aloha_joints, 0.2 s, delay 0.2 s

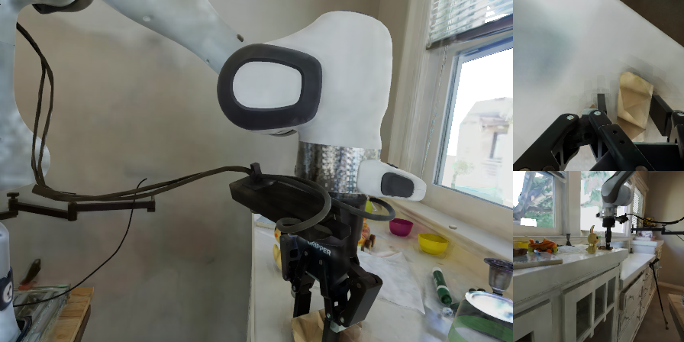R joints -34 7 4 -120 0 127 -45, 490 -290 19, 0 1 -100, -27 96 1, 48. Camera 308 -579 248, 30 94 -14, 95 -29 8
[-0.602, 0.130, 0.066, -2.089, 0.003, 2.225, -0.787, 0.54]

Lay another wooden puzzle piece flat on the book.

[-0.598, 0.120, 0.067, -2.123, -0.005, 2.251, -0.778, 0.09]
